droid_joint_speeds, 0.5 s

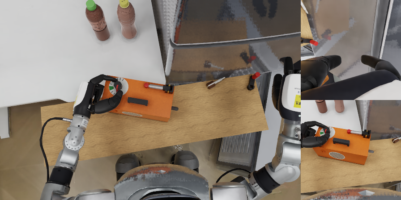R joints 9 -22 -59 -22 -57 -37 16, 320 -355 278, 79 -7 -61, 62 5 79, 38, tips -19 95 190, -19 148 198, -18 100 111, -38 101 108, -57 106 101. L joints 14 47 -16 -3 -19 -9 3, 333 124 128, 35 -92 -15, 93 36 -5, 32, tips 10 98 191, 12 147 196, 12 102 112, 31 108 109, 50 113 101. Camera 117 22 891, 21 -1 -98, -5 -100 0

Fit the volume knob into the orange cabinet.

[0.11, 0.31, 0.29, -0.15, -0.80, -0.18, -0.41, 0.61, 0.000, 0.000, 0.000, 0.000, 0.000, 0.000, 0.000, 0.000, 0.000, 0.000, 0.000, 0.000, 0.000, 0.000, 0.000, 0.08, 0.16, 0.11, -0.17, 0.02, 0.07, 0.09, 0.62, 0.000, 0.000, 0.000, 0.000, 0.000, 0.000, 0.000, 0.000, 0.000, 0.000, 0.000, 0.000, 0.000, 0.000, 0.000]
